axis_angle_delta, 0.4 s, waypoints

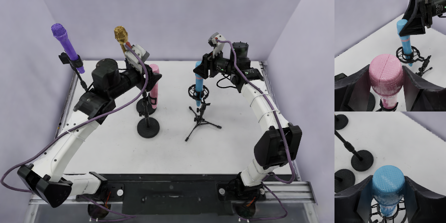R 449 -122 303, 61 72 -32, 73 -67 -14, 45. L 330 58 410, 69 -71 -10, -72 -70 0, 45. Camera -162 14 960, 51 0 -86, 0 -100 0

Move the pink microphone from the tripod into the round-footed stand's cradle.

right position: -1.5 -0.2 -3.3; rotation: -0.16 -0.98 0.12 5.1; gripper: 0.0
left position: -0.1 0.3 -5.0; rotation: -0.33 0.22 -0.92 0.4; gripper: 0.0
